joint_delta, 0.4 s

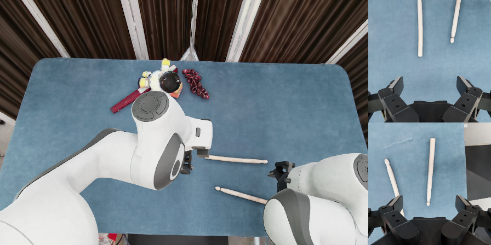R joints 0 -37 -6 -168 5 132 45, 309 -259 192, 1 13 -99, -99 14 1, 85. L joints -16 -5 -15 -143 -25 144 35, 408 -26 188, 1 -27 -96, -100 3 -2, 85. Camera 227 -4 870, 38 1 -93, 7 -100 2

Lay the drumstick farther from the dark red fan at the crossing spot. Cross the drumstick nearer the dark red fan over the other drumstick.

R503535473459530583490500 L469666473617473570478500
